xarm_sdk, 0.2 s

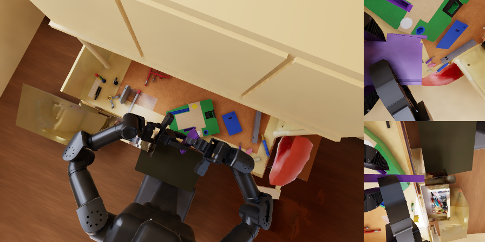R 429 4 153, -1 56 -83, 13 82 55, 30. L 423 9 142, 10 -88 -46, -48 -44 75, 72. Camera 413 46 1126, 11 4 -99, 38 -93 0
right.set_servo_cartesian([429.2, 4.2, 153.0, 146.2, -4.8, 173.9])
right.set_gripper_position(272)
left.set_servo_cartesian([422.6, 9.2, 142.3, 121.3, -28.1, -9.7])
left.set_gripper_position(648)

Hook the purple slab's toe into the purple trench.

right.set_servo_cartesian([428.9, 5.1, 149.8, 146.2, -5.0, 173.8])
left.set_servo_cartesian([422.7, 9.1, 142.1, 121.2, -28.1, -9.6])
left.set_gripper_position(280)
